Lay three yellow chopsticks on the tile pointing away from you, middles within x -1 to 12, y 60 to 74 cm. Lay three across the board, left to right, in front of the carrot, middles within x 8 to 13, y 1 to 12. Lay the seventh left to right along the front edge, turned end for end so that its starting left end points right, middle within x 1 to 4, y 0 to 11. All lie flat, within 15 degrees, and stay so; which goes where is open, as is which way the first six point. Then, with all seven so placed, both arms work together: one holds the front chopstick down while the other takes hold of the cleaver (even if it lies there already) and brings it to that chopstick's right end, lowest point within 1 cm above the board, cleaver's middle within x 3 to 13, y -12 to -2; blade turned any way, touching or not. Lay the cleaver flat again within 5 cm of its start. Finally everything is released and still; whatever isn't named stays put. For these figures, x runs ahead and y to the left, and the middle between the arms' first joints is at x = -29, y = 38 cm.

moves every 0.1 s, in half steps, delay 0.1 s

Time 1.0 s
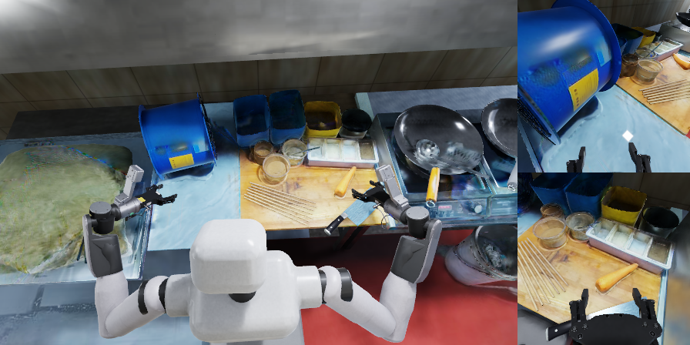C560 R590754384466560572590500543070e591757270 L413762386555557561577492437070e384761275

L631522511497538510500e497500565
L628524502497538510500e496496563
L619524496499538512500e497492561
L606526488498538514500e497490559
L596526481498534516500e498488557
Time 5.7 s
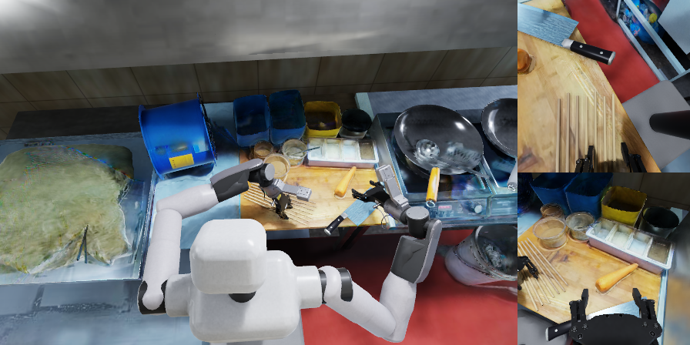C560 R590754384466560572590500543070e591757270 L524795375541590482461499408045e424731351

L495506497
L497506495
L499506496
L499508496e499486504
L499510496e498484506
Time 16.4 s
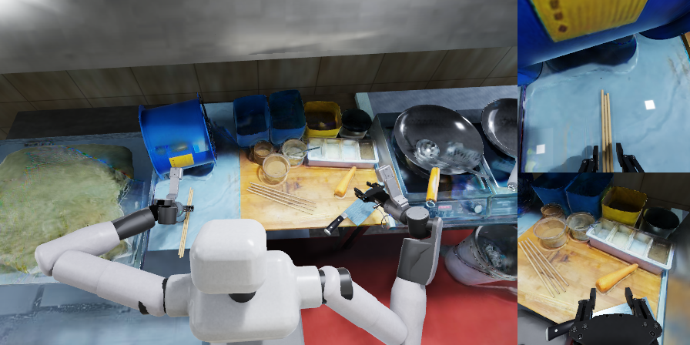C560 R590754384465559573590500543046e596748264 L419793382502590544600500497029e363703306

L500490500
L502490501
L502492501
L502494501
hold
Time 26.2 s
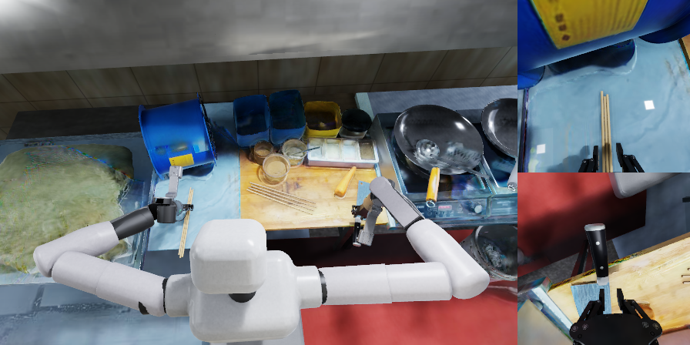C560 R589786367498599514407493536019e610686289 L420791382502590544600499497029e363702305

R444492539519542532500e508528477
R440488547518548536500e508534477
R439484550518552536500e509538480
R438482548515554537500e508540484
R437480544510554540500e507542487
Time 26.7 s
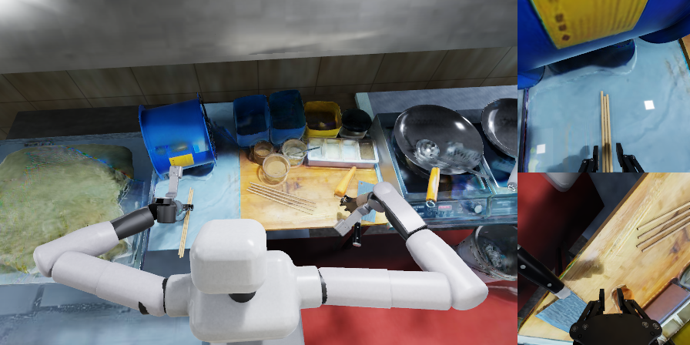C560 R576784378480592533437462568019e611693284 L420791382502590544600499497029e363702305

R440482538504552540500e506544493
R442484531499552537500e506542502
R443488522493548533500e505538505
R441492512488544532500e503536511
R445496504484538529500e502532515
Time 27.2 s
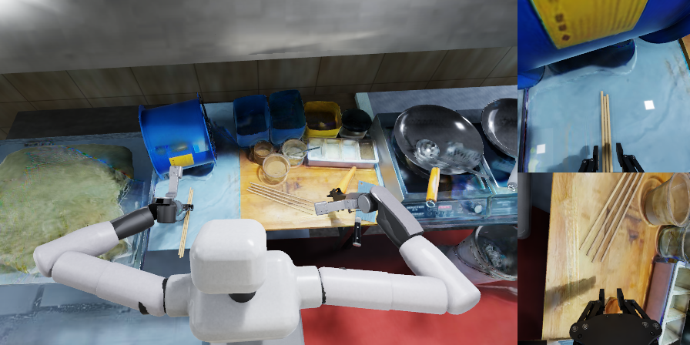C560 R563782385470585543491452587019e613703283 L420791382502590544600499497029e363702305

R450496495481532524500e502526517
R454498488481528518500e502520517
R458500485482522514500e500516516
R465500485485516511500e500512515
R476500488488510507500e499508510
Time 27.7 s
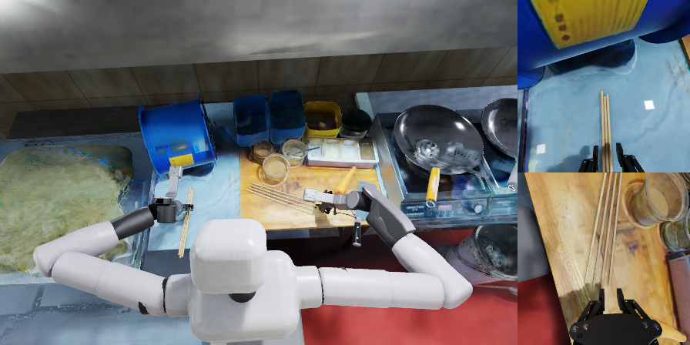C560 R552783381466587536523470593019e613708287 L420791382502590544600499497029e363702305

R486498492493506504500e500504506
R494498498e499502502
hold
hold
hold
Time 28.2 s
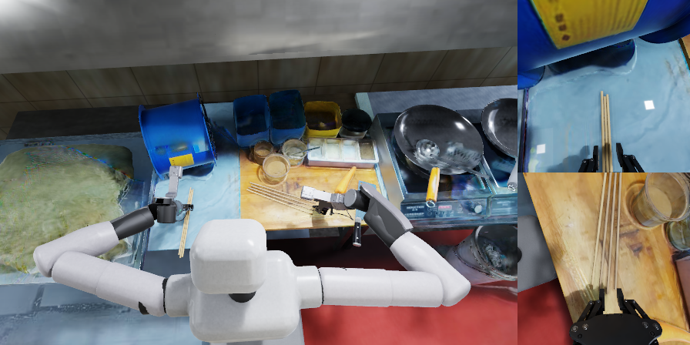C560 R550783380465587534527475593019e613709289 L420791382502590544600499497029e363702305

hold
R493502502e500500506
R477504509497502503500e499500527
R455510513490502506500e497500553
R441516520484504506500e492498580
R430522521481504503500e484494601
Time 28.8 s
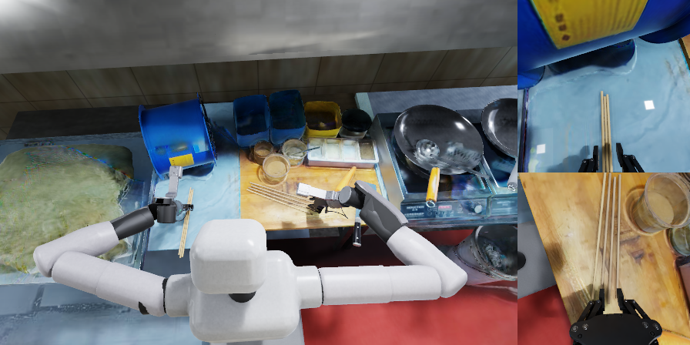C560 R542785382462588529531483594019e612708299 L420791382502590544600499497029e363702305

R426524522478504498500e472484615
R429522521477502492500e460472624
R438522515477502484500e447464623
R452522508477504476500e434456617
R467518506479502470500e425450605
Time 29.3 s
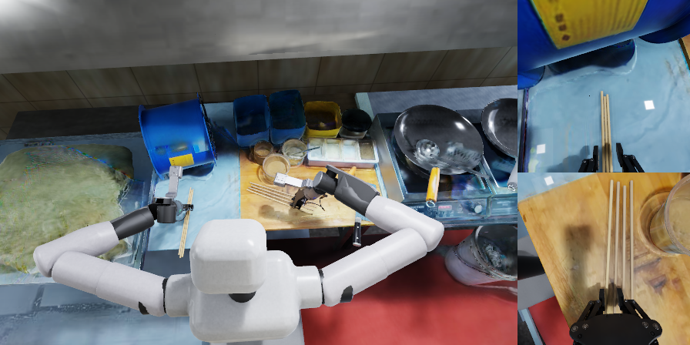C560 R527791385469594512535500594019e604703323 L420791382502590544600499497029e363702305

R482514506484502467500e421448591
R492506506488502466500e423450573
R501500504492500469500e432456555
R504496507496500476500e447464536
R505496505500502485500e468478519
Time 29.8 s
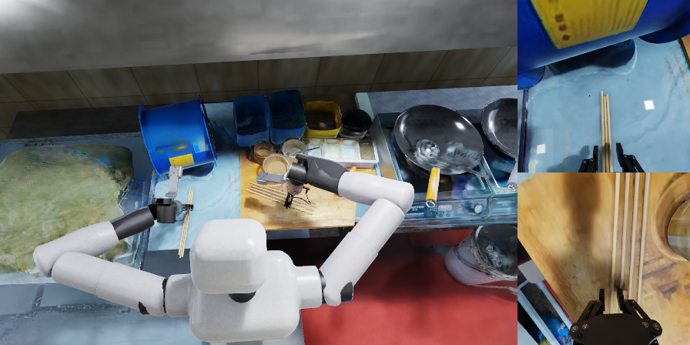C560 R524794384496600499538503593019e587693342 L420791382502590544600499497029e363702305

R503498505502500494500e486490507
hold
hold
hold
hold
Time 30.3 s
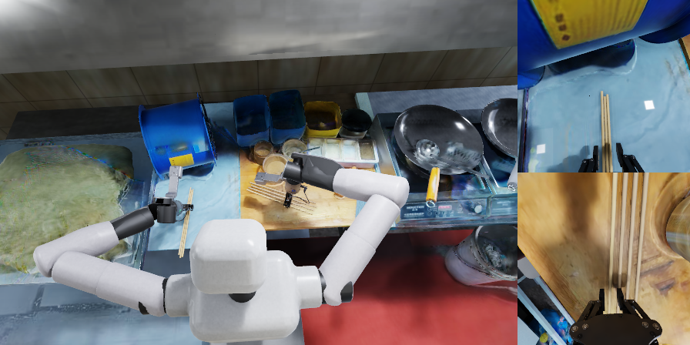C560 R525793385500600499538501592019e583690344 L420791382502590544600499497029e363702305

R500504500
R498508499500502500500
R499512498
R499512496e486486505
R499508498e484480504
R504504501
R500504500
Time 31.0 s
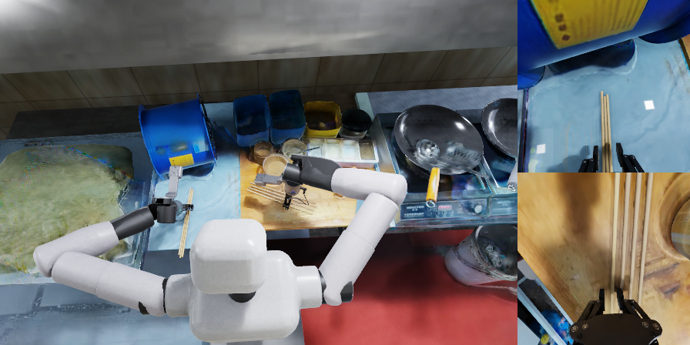C560 R524796385500600499539501592019e581689345 L420791382502590544600499497029e363702305

R499506496
R498506493
R496506493
R496508493
R496508491e493494502
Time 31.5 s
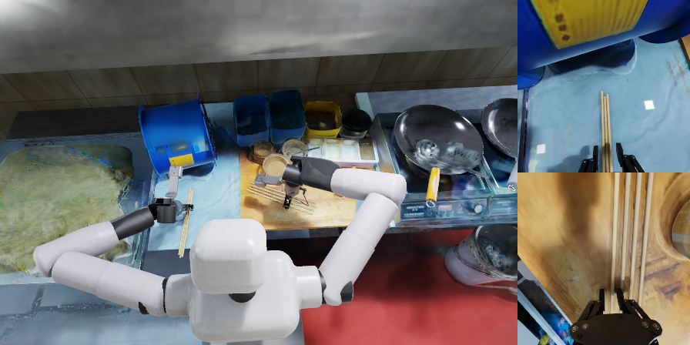C560 R524797384500600500539500592019e581689345 L420791382502590544600499497029e363702305

R496508491e493494502
R499506496
R500506494
R500508494
R500510494
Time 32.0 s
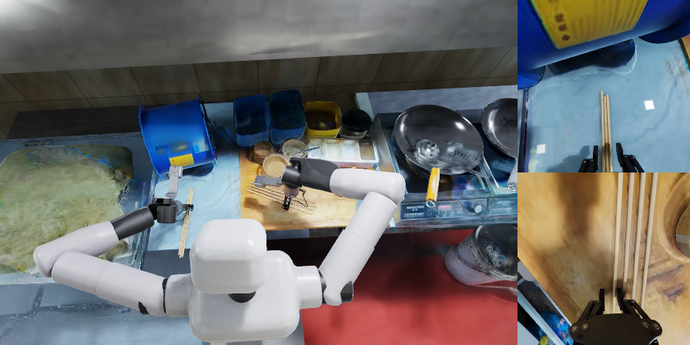C560 R524798384500600500539500592019e580688346 L420791382502590544600499497029e363702305

R499506496
R499504498
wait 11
R501504498498500499494
R501504498498500499494
R501504498500500500491
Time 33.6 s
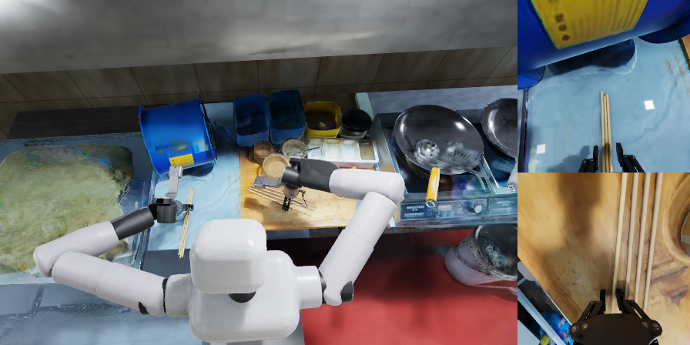C560 R524799383500600499539501592015e580689346 L420791382502590544600499497029e363702305

R502502499500502500493
R501502498500502500494
R501502498500500500495
R501500498500500500495
hold
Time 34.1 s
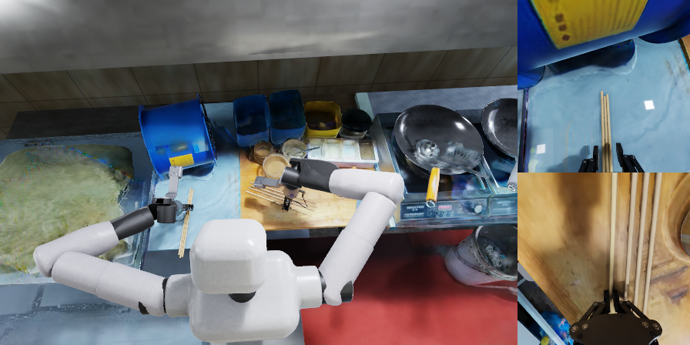C560 R524799383500600499539501592005e580689346 L420791382502590544600499497029e363702305

R501492498500500500504
R501482498
R498476499
R498474499
R498474499
R500474500
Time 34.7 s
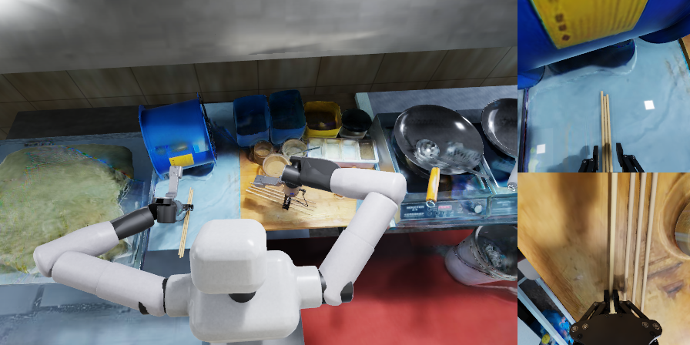C560 R524795383501600499539501592005e581687345 L420791382502590544600499497029e363702305

R500484500
R500492500
hold
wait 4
R505500495500482500500
R511500490500466500500
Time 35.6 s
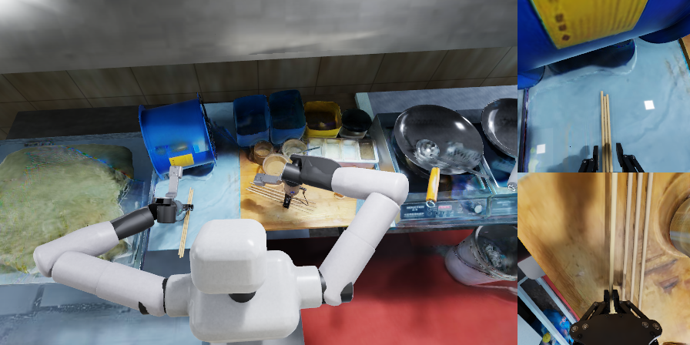C560 R524792383500600499537500593005e581685344 L420791382502590544600499497029e363702305

R516500488500462500500
R515500489501462498500
R515500489501460498500e513500489
R513500489500460500500e522510487
R510502486499462502500
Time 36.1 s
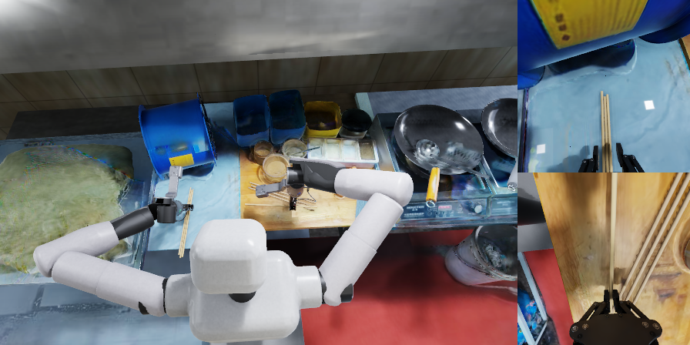C560 R527792381501600500502500600005e582681342 L420791382502590544600499497029e363702305

R512502487500462500500
R514500487500462500500
R513500489500462500500e526516486
R513500489500462500500e533526486
R507502487499462502500
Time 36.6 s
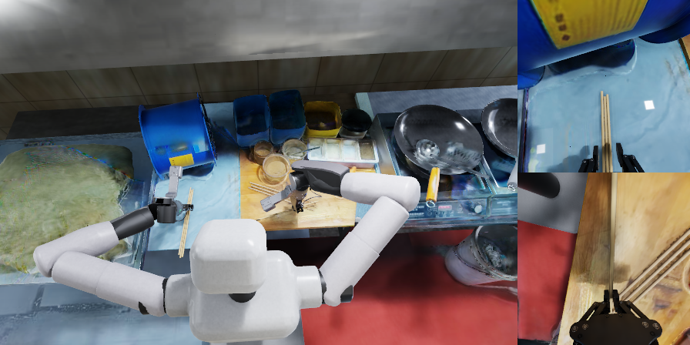C560 R530792378501600501467499594005e586682338 L420791382502590544600499497029e363702305

R509502488499462502500
R511500488500462500500e522518485
R513500489500462500500e527528484
R505504487497462503500
R507504489498462501500
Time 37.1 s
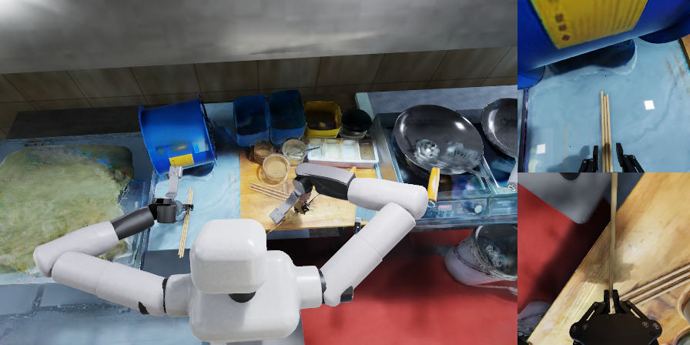C560 R532792376500600502435498576005e592686335 L420791382502590544600499497029e363702305

R511502490500460500500
R510500492500460500500e525530484
R511500490500462500500e529538483
R505504489499464504500
R505504487499462502500
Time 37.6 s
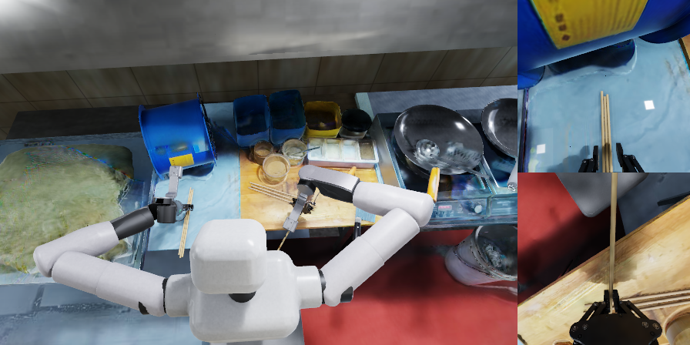C560 R534792374499600502412498548005e596690332 L420791382502590544600499497029e363702305

R506502491499462502500
R506500491499460502500e513518491
R508500494500462500500e513522491
R506502491498462501500
R506504491498462501500
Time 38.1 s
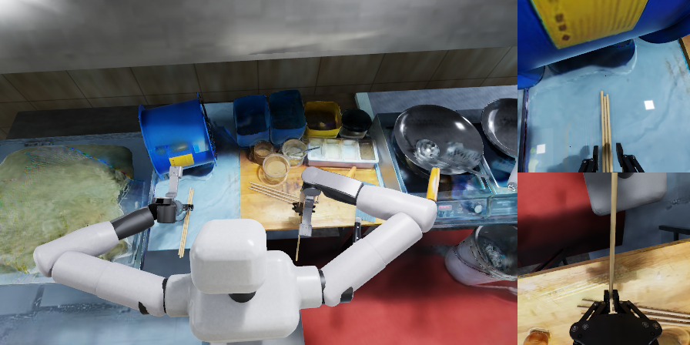C560 R536792371498600501401498514005e599693329 L420791382502590544600499497029e363702305

R507502496499462502500
R505502495499462502500
R505502495499462502500
R506502493500462500500e507520496
R506502493498462499500e507520496
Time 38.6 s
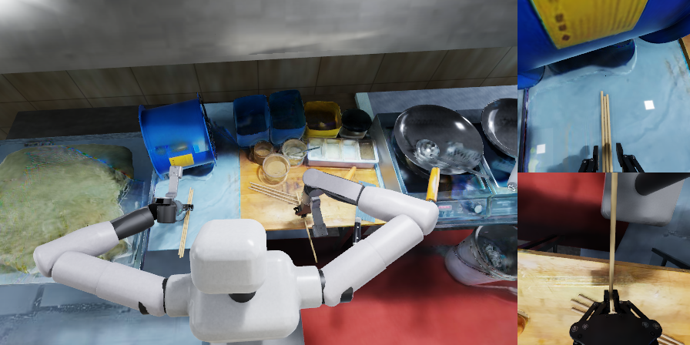C560 R538792370497600501403497477005e600694328 L420791382502590544600499497029e363702305

R502502492498462501500
R503502495498462501500
R505502495498462501500
R504504493498462501500
R504504493498462501500
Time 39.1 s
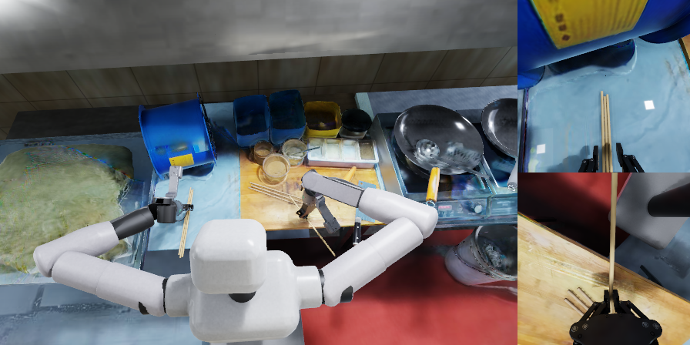C560 R539792369497600499417497444005e601698328 L420791382502590544600499497029e363702305

R502504492498462501500e485452509
R507496496498460499500
R505494497500460500500
R503498495498462499500
R502500492498462499500
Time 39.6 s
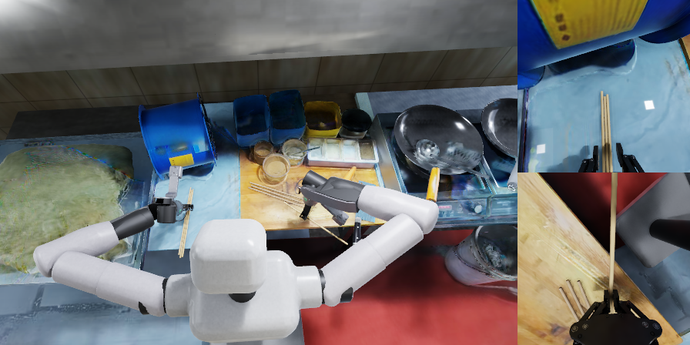C560 R540792368496600497442496419005e599692329 L420791382502590544600499497029e363702305

R502500494498460499500e481464510
R503500495498460499500e481462510
R507498498499460498500
R505498497499462498500
R503500497499460498500
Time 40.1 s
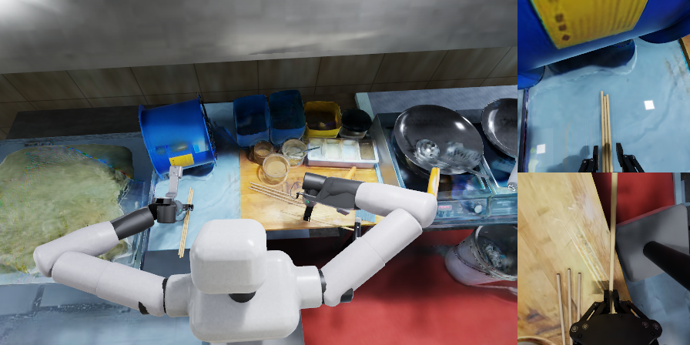C560 R541792367498600495475495403005e595686330 L420791382502590544600499497029e363702305

R503500497498460499500e498498501
R503500497498460499500e502504501
R499502496498462501500
R501508496498478499500
R502510499
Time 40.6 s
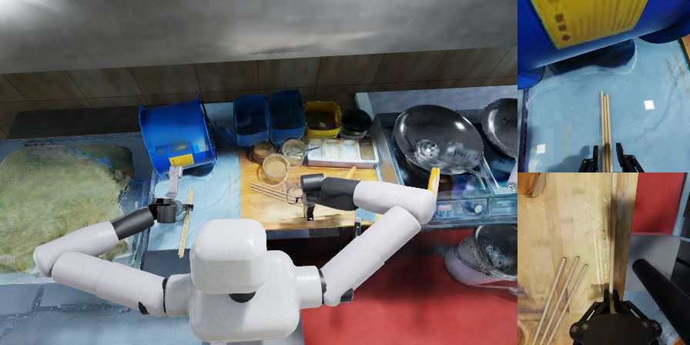C560 R541792367500600494509494401005e594683331 L420791382502590544600499497029e363702305

R501512498
R501510498e506516502
R502510499e506516500
R501510498
R501510498
